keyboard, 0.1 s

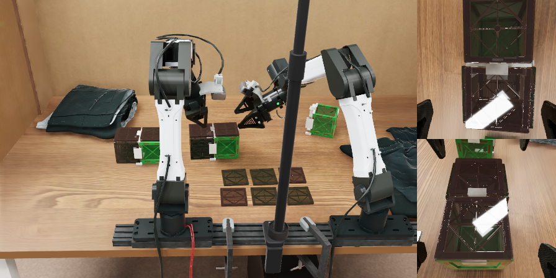R 99 739 1259, -85 53 -4, -6 -2 100, 91. L -19 722 1247, 34 93 14, 7 12 -99, 91. Camera 862, 0 54 84, 100 0 0

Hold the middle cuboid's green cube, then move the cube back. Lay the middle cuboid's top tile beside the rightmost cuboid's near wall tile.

-
